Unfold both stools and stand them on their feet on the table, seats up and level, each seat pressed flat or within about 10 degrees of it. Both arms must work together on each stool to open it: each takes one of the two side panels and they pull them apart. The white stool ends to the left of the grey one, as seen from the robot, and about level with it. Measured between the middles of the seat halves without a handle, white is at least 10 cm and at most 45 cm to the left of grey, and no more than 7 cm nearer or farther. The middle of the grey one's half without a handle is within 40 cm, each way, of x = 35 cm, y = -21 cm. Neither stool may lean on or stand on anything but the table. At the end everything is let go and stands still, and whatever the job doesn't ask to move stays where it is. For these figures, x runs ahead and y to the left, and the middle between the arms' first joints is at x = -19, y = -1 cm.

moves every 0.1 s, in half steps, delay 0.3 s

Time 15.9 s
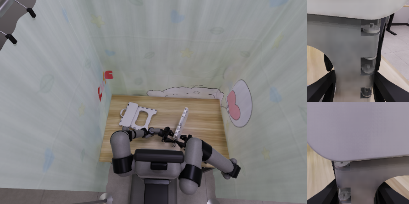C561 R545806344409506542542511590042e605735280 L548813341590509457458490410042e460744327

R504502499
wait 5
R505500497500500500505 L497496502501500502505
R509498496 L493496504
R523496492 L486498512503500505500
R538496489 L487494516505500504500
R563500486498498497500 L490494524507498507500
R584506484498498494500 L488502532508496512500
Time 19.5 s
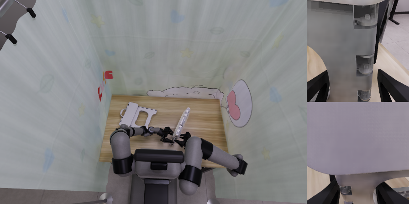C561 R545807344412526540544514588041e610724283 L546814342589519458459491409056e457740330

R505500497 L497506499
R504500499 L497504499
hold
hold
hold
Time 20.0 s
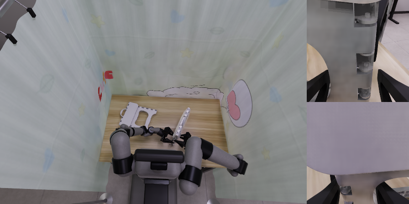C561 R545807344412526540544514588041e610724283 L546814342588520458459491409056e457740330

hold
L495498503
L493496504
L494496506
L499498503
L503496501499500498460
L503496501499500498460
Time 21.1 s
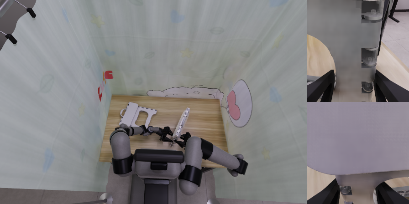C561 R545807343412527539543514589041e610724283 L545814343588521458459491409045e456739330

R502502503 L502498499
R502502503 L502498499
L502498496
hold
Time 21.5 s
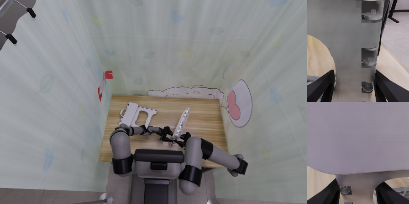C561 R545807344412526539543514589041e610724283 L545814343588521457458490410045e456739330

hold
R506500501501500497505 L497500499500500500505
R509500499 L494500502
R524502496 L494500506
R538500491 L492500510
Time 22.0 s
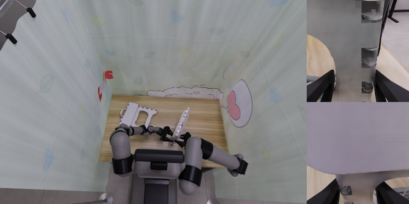C561 R545807344412526539544514589041e610724283 L545814343588521457458490410045e456739330

R564502488497500495500 L498500516501498502500
R585506486496498493500 L505502521
R608508488497500492500 L512504528502494503500
R620508491499502491500 L517508529502494506500
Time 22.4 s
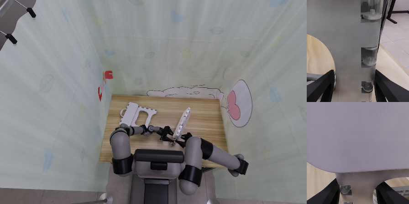C561 R548805343411525539543514589042e611723283 L546813343588520456457490410046e457739330

R617508491496502491505 L517510529502494506500
R608504492497502492500 L515510529502494506505
R586500492498500494500 L504512524502494506500
R566502487 L496514519502496506500
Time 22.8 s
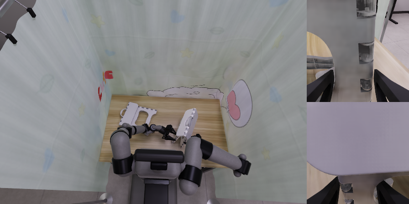C561 R565806340411528537542514590044e612720282 L550812346588520456457491410047e460739331

R548500489 L486518522502494506500
R538502491498502497500 L480520523500494507500
R520502491 L477518520500494507500
R512504485 L482512517501494504500
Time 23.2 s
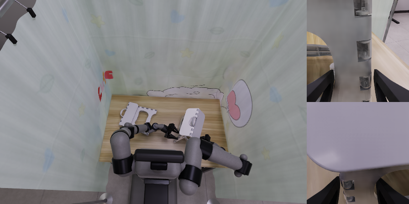C561 R580807339412531537542513590043e612719282 L554811348588520457457492410046e464739332

R506504484497496499505 L487508516502494503500
R504504485 L491506516
R502504484 L491506516
R502506484 L491506516
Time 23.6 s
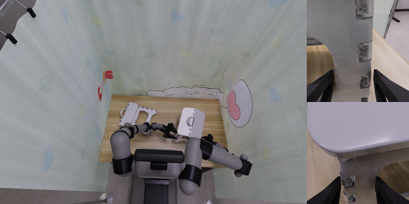C561 R585806340414532539544512589041e612719282 L552813349588522457458490410046e463739332

R500504486 L491506516
R500504486 L491506516
R498504487 L493504514
R499504488 L493504514
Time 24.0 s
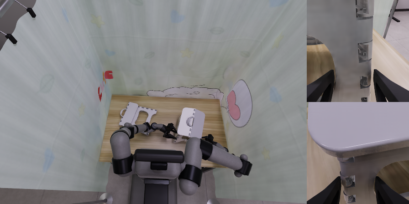C561 R585806339413532539544512589040e612719282 L551813349588522457458490410046e463739332

R499504488 L495502513
R499504488 L496502512
R499504491 L497502509
R499504491 L497502507
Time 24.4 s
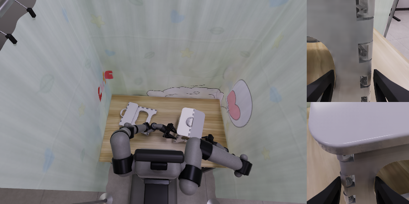C561 R585806339413532538544512589040e612719282 L551814349588523458459490409046e463740332

R497504492 L499502506
R498504494 L498500504
R498502494
R498502494
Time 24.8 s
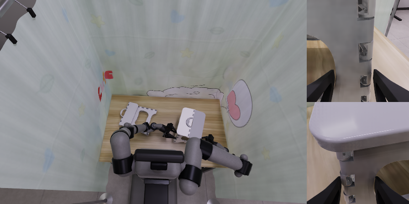C561 R585806339413532538544512589040e613719282 L551814350588523458460491409045e463739332

R499504496
R499502496
R499502496
R499502496
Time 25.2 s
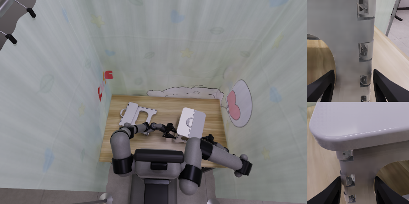C561 R585806339413532538543512589040e613719282 L550814350588523459460491409045e463739332

R498502497
hold
R499502498498500501519 L500500500500502500514
R499502498498500501519 L500500500500502500514
R497500502500500500512 L504496492499504498509
R496498508 L515492483498506497500
R497498507 L514494485
R497498507 L509496492
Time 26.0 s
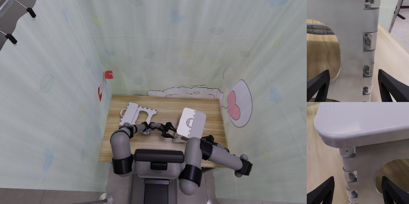C561 R586807337413533536542513590057e613719282 L548816352589525461462490408057e462739332

R499498506 L506498494
R515494497 L490496500
R531488489 L477494508
R525458483507510503500 L457472519505502504500
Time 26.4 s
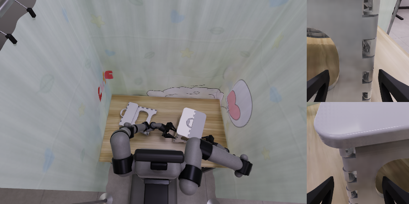C561 R586807337413533536542513590057e613718282 L550815352588524460461490409058e463739332

R517432482509520503500 L447448529512504507500
R500398483512530504500 L430420547516504513500
R497376488517536503500 L414406555518504519500
R471374507515530497500 L406396557519504521500
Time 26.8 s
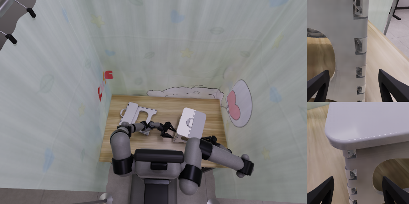C561 R589801336414530542546511588057e613714281 L545811352587525458459491409058e458735333

R449386528512524492500 L407394558520500523500
R418422550505510487500 L412394552517498525500
R402460559498500479500 L414392551515498526500
R392490568494492477500 L414390548515496526500
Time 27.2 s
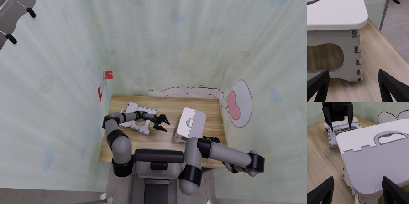C561 R583778334426523563565504576057e614694281 L530792360582539458456495410058e443713337

R385510566490486478500 L414390544515496526500
R389528565487484477500 L414390541515494526500
R383530567488482479500 L415388543513494527500
R381538563487482477500 L417388542512492525500
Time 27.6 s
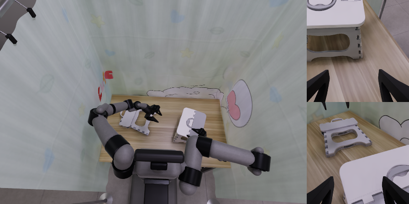C561 R562773345429537560564499576057e613684281 L514770369574557464458497409058e433687333

R380542562485482478500 L419388540513492523500
R375542558487482480500 L416388537512492521500
R373544555485482478500 L418388539511490519500
R373548552484484477500e435616597 L431404534510492515500
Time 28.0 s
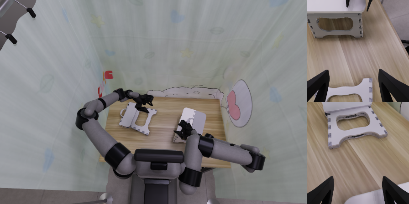C561 R541784357432558545555498584057e613696286 L497749377563572472463497407058e429668322

R373548552484484477500e414602609 L445418533511494509500
R368548544484484477500 L469456519506496506500
R364548539484486477500 L488486508
R360550525484490472500
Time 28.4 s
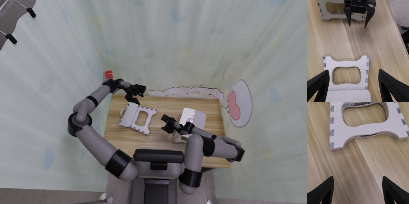C561 R519796366441576529546501589057e604720301 L483729382555581479467498406058e428658313

R358550519485492471500
R354544512487496470500
R358544504488500467500
R376528495494502473500
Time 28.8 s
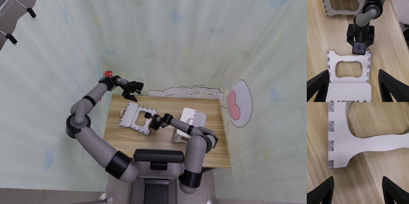C561 R497810373459590515540503591057e579735320 L480726384555582482469499405058e427657311

R395518484497502481500
R441506492499502491500
R481500496
hold
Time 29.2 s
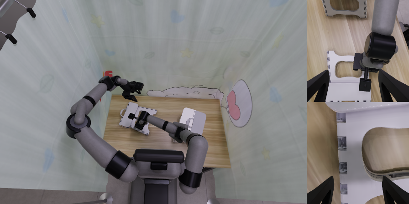C561 R474819374480598507542502591057e546739330 L480726384555582482469499405058e427657311

R505502504
R503502505
R502500503
hold
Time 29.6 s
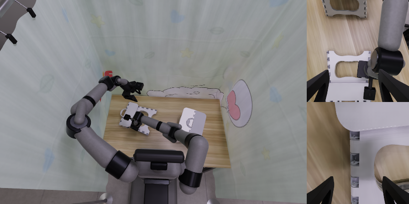C561 R468820372483598507542501591057e537739330 L480726384555582482469499405058e427657311

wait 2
R499518503
R497534507
R491556504
R478560503
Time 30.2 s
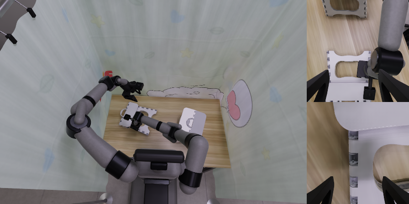C561 R469820373483598508542500591057e536739330 L480726384555582482469499405058e427657311

R474548501496500505500
R474536498
R474520498
R477512494
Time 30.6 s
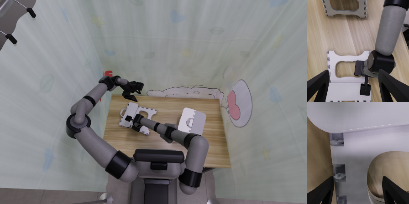C561 R470833375486599509543498590058e530738329 L480726384555582482469499405058e427657311

R482502495
R482500495
R484500494499500506460
R484500494499500506460
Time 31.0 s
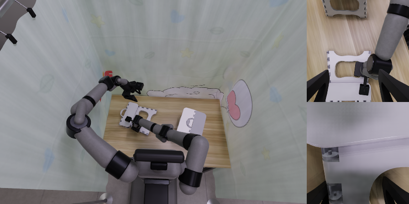C561 R469837376486599508544499590058e523735329 L480726384555582482469499405058e427657311

R491500497499500503460
R493500497499500503461
R494502499499500503461
R496502498500500500461
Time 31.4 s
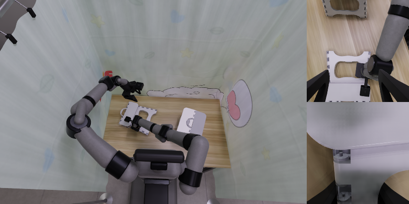C561 R468837375485599507544500590040e522735329 L480726384555582482469499405058e427657311

R494494502501500504490
R493486507502500511490e532520498
R493470514507500517490e564534495
R501462519510502522490
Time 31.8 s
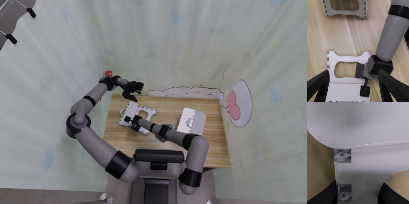C561 R467837375483598508544501590040e523736329 L480726384555582482469499405058e427657311

R510446515515502529490
R519434511518504534490
R529432500519504535490
R535440488517504536490
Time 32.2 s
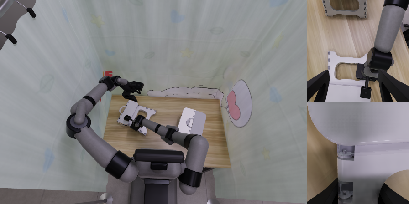C561 R463831376468594511544505590039e536742327 L480726384555582482469499405058e427657311

R538442474517502536490
R541444468517502536490
R543446464516504538490
R544448461516504538490
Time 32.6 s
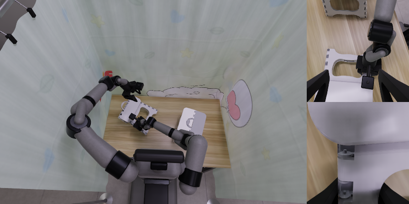C561 R467817374444580522544506589039e559748320 L480726384555582482469499405058e427657311

R546454457516504538490
R547458456516502538490
R548468450516502538490
R547472449519502538490
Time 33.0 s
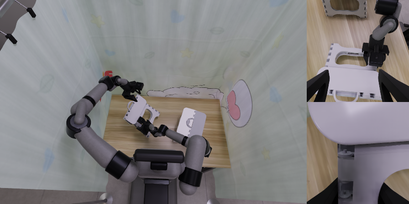C561 R475806366425558532544509589039e579749307 L480726384555582482469499405058e427657311

R547484449519500538490 L502526489492506498500
R545490448519500538490 L505554479483512497500
R547512451516500538490 L511598466474518491500
R545524448516500538490 L512624458469522487500
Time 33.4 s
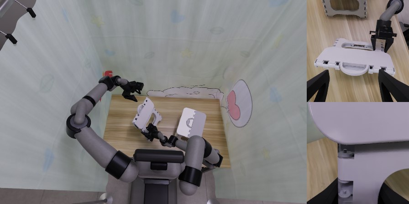C561 R484800356413530539544511589039e590748294 L480726384554582481468499405058e427658312

R531532457514500532490 L512636453467522484500
R515528468512498525490 L513634455469520480500
R497506488508498516490 L513632455473514475500
R492500498502498506490 L512632451475510474500
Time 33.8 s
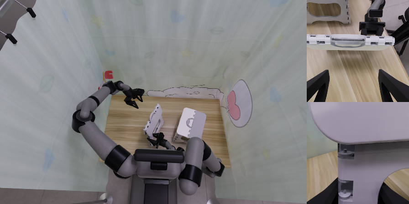C561 R495805345410502543543513590039e590751283 L482744378556573461457485411058e428668320

R492496503 L511632444478504471500
R494496502 L511630444481498469500
R494496502 L508626437484492470500
R494498502 L506624431487486470500
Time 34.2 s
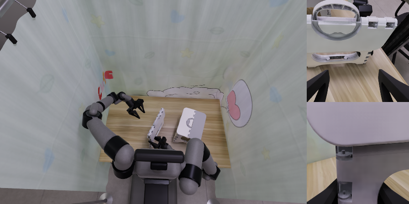C561 R496807343410492542541512590039e586756280 L484769370563554444446479418058e429689330

R497496502 L503620426494478473500
L501616422497472473500
L497590432498476479500
L495570443499480488500
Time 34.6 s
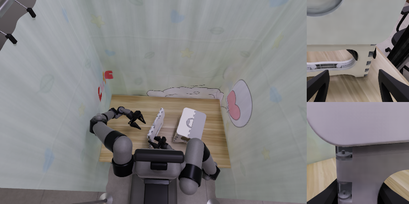C561 R496807343409492542541512591039e586756280 L485793359576535445447484417058e429712330

L501532473503488493500
L500510493
hold
hold
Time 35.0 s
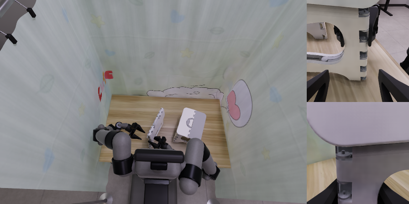C561 R496806343409492542540512591039e586756280 L485809347587525458459488409058e429728324

hold
hold
hold
hold
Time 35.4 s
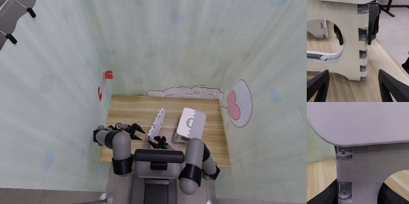C561 R496806343409492541540512591039e586756280 L485810347588524459460489409058e429729324

hold
R500504500 L508506494496500493507
R500508500 L519510489492502488507
R499512498 L538518477487502480500
R498514501 L550520474484504477500
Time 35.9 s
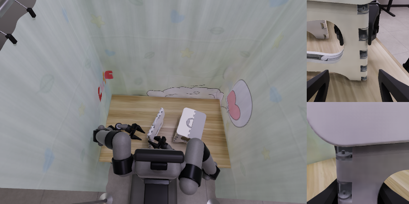C561 R496806343409492541540512591039e585756280 L485810347588524459460490409059e430730323

R498512501 L556520469485502478500
R500508500 L558516468488502482500
R501508497 L546508476491502490500
R501508497 L533502485494500494500
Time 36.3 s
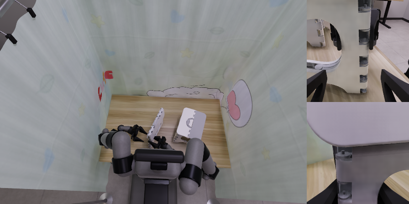C561 R495807343409491541540512591039e585757280 L491813344589511456458488410064e435739322

R501508497 L520500491
R501508497 L513502491
R501506497 L510500493
R501506497 L507498493e494506492
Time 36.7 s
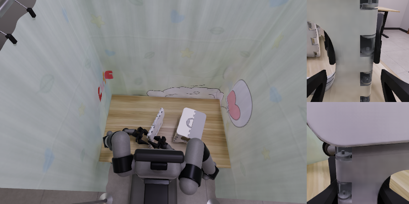C561 R495807343409491541540512591039e584757280 L498815341590503456457487411064e440744320

R501506497 L506498494499502498460e494506492
R502506499 L502500496497500499460
R502506499 L499502496496500501460
R502504499 L497504495496502501460
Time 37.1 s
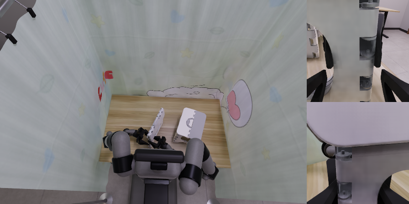C561 R495807343409490541540512591039e584757280 L500815340590503456457488411057e440744320

R502504499 L497504495497500499460
R502504499 L500502493497502499460
L501502494
L499502496
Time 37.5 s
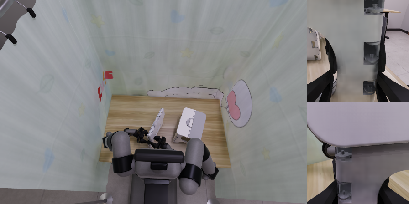C561 R495807343409490541540512591039e584757280 L501814340590502456457488411048e440745320

L501502497
L499502496
L499502496
L501502497
L501502497
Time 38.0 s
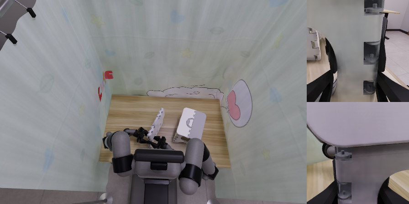C561 R495807343409490541540512591039e584757280 L500814340590502456456488411048e440745320

hold
R500500500499500498514
R500500500499500498508
R506496498497502495507
R512488499496502491500
